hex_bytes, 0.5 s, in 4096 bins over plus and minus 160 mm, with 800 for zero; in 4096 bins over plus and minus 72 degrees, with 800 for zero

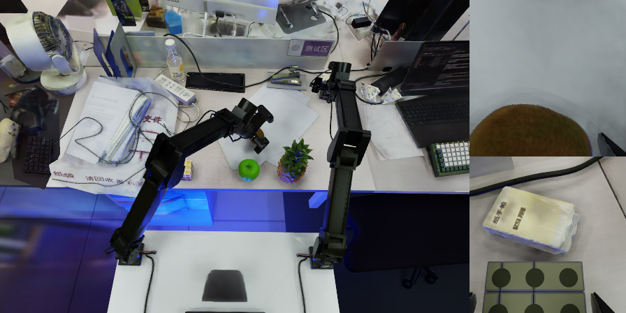R 412 867 773, 19 73 65, 96 0 -28, 78. L 98 884 548, 46 84 30, 56 -1 -83, 87. Camera 911, 2 89 46, 100 -2 0

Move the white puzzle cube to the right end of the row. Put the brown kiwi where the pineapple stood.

8038067FE8037FC7FE97F8038017FE8008008007B6
